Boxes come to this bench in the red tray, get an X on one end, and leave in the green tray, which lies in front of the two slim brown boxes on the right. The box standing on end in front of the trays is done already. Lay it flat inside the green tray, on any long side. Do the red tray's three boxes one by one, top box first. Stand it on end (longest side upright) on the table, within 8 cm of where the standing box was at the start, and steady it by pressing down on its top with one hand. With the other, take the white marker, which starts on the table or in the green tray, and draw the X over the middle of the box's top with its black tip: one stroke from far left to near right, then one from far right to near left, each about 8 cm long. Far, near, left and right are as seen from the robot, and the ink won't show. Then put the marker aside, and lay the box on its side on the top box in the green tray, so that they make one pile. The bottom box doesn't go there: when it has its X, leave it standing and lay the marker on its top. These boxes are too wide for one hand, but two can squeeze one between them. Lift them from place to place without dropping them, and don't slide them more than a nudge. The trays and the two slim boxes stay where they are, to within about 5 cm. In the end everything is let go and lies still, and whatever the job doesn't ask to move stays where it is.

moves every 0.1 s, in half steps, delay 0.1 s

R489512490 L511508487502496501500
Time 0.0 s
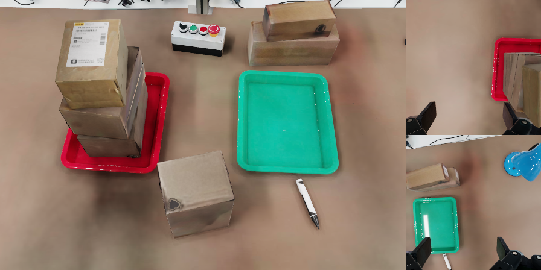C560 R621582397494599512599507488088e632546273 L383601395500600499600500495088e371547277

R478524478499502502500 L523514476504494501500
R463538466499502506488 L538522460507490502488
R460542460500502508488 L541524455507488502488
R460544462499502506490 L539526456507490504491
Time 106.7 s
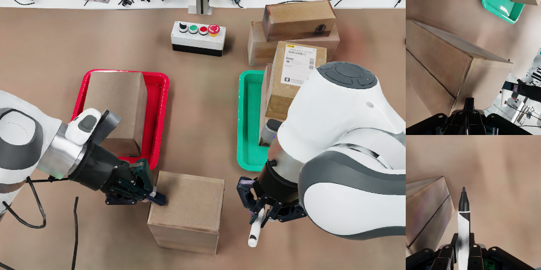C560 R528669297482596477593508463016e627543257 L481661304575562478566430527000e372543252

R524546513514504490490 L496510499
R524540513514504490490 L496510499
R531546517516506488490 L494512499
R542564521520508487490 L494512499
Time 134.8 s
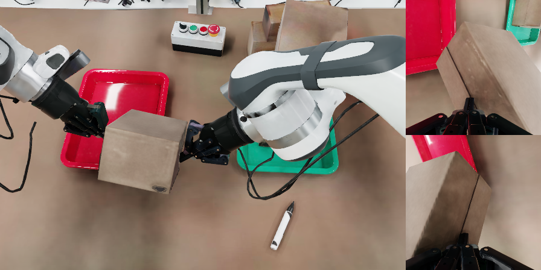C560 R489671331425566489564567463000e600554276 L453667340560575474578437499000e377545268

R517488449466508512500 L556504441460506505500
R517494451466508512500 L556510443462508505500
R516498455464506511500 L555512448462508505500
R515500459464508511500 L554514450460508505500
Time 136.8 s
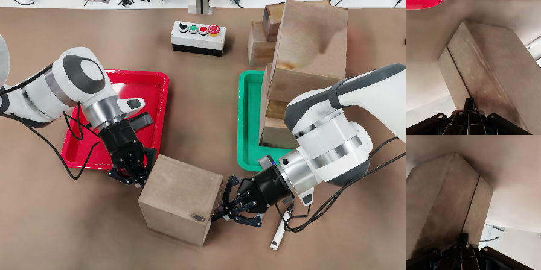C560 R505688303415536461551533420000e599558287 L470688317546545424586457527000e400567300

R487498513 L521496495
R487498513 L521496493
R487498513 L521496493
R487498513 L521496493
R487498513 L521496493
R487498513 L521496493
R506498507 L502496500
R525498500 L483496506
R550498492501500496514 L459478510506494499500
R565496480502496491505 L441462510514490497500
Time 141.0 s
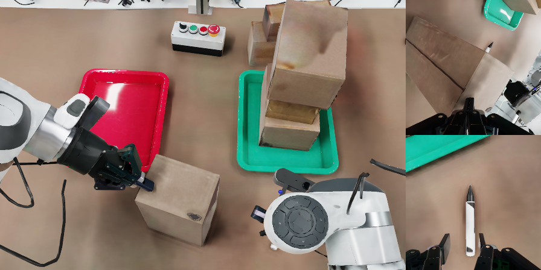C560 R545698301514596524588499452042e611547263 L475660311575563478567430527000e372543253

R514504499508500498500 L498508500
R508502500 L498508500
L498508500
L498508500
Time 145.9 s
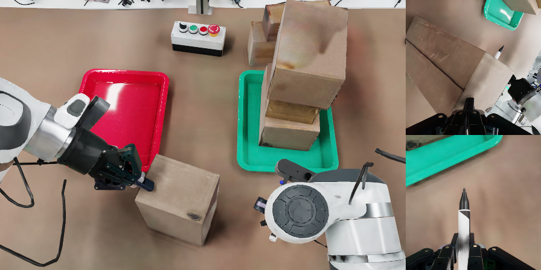C560 R545695306513597522587499451016e613546263 L475660311575563478567430527000e372543253

R448434515467494518490 L498508500
R435416513466494521490 L498508500
R438416515466494521490 L498508500
R440416516468492522490 L498508500
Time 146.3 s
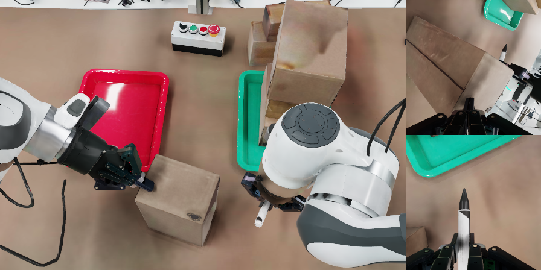C560 R534681311499600500589501455016e618545262 L475660311575563478567430527000e372543253

R439414512468492522490 L498508500
R440408514469490524490 L498508500
R442406516471488525490 L498508500
R441408512474488527490 L498508500
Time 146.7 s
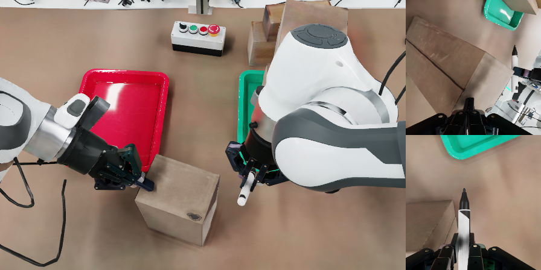C560 R520661316481595477591509460016e618545264 L475660311575563478567430527000e372543253

R442410508474486527490 L498508500
R438420498473486525490 L498508500
R434426497471486525490 L498508500
R427440487472486527490 L498508500
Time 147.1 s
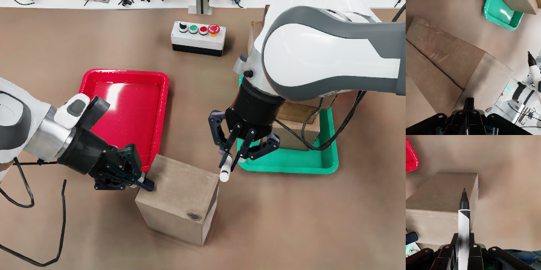C560 R508644317467585458592518466016e614547269 L475660311575563478567430527000e372543253

R425446481472488527490 L498508500
R428460474473490525490 L498508500
R433472471475490523490 L498508500
R458484477483492516490 L498508500
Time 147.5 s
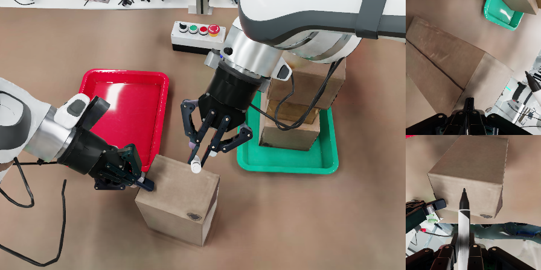C560 R494636313457568440590528468016e607550274 L475660311575563478567430527000e372543253

R468498485492496510490 L498508500
R470502485495498505490 L498508500
R463506482495498505490 L498508500
R469508489495498505490 L498508500
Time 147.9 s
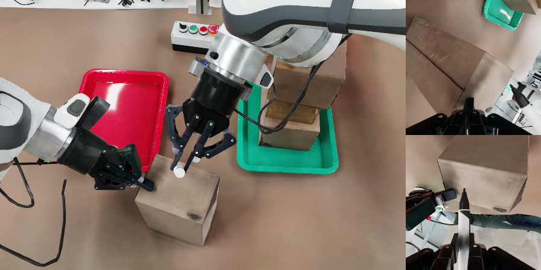C560 R488638311456563437590530468016e602553277 L475660311575563478567430527000e372543253

R482496492 L498508500
R488498493 L498508500
R488502493 L498508500
R486508493 L498508500
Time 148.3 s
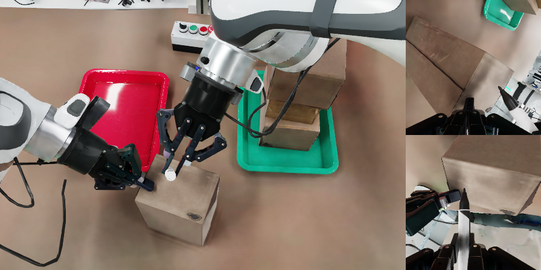C560 R486639310455562436589531468016e600554279 L475660311575563478567430527000e372543253

R486506493 L498508500
R488504495 L498508500
R488504495 L498508500
R490500494 L498508500
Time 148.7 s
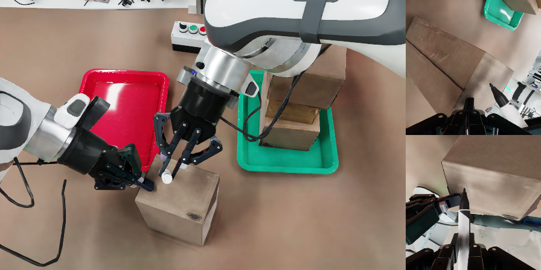C560 R484642310455562436589531468016e598555279 L475660311575563478567430527000e372543253

R492496494 L498508500
R494492493 L498508500
R497492495 L498508500
R497492495 L498508500
R497492495 L498508500
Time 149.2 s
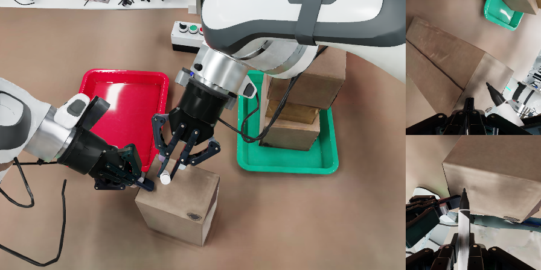C560 R483642310455562436589531468016e598556280 L475660311575563478567430527000e372543253

R499494494 L498508500
R499498496 L498508500
L498508500
L498508500
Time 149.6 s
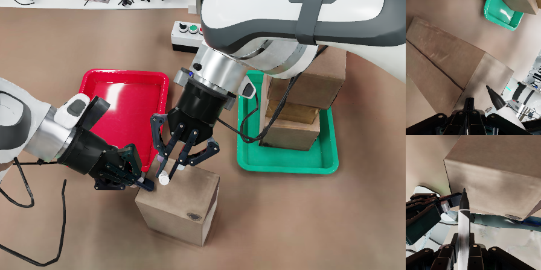C560 R483642310455562436589532468016e598556280 L475660311575563478567430527000e372543253

L498508500
L498508500
R500504500 L498508500
R500510500 L498508500
R500514500 L498508500
R499514502 L498508500
R498512500 L498508500
R498512500 L498508500
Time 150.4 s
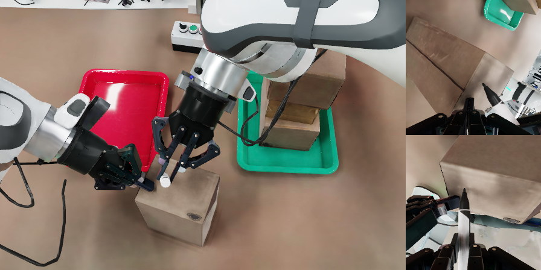C560 R483644309455562435589532468016e597556280 L475660311575563478567430527000e372543253

R498514500 L498508500
R499516502 L496508501
R500500500 L496508501
L498508500
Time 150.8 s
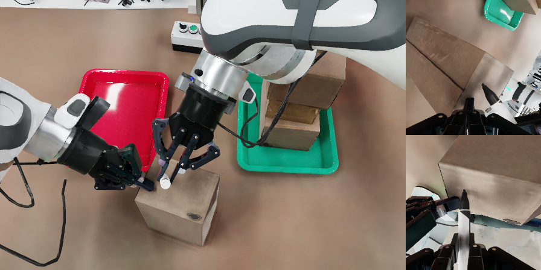C560 R483645309455561435589532468016e597556280 L475660311575563478567430527000e372543253

L498508500
L498508500
L498508500
L498508500
